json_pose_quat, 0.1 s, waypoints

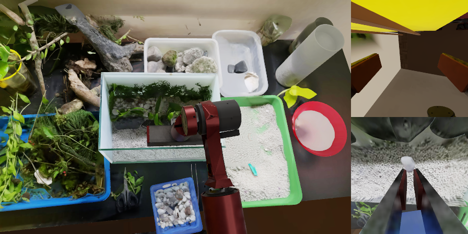R 578 -136 50, 8 0 -100, -3 -100 0, 9. L 342 497 392, 29 0 -96, -96 -1 -29, 92. Camera 418 -54 780, 31 -12 -94, -8 -99 10
{"right": {"position": [0.578, -0.136, 0.050], "rotation": [0.001, -0.999, 0.015, -0.042], "gripper": 0.009}, "left": {"position": [0.342, 0.497, 0.392], "rotation": [0.103, -0.702, 0.697, -0.102], "gripper": 0.092}}

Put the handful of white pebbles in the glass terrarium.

{"right": {"position": [0.578, -0.136, 0.049], "rotation": [0.001, -0.999, 0.015, -0.045], "gripper": 0.023}, "left": {"position": [0.342, 0.498, 0.392], "rotation": [0.104, -0.703, 0.696, -0.102]}}
